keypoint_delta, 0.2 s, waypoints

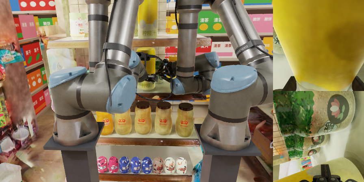R 102 298 1037, -79 36 50, 23 93 -30, 0. L 40 324 989, 25 54 80, 96 0 -30, 87. Camera 380, -1 36 93, 100 2 0

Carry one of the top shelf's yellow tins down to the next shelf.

R494504501499504495497496498 L497502501464498512540498489
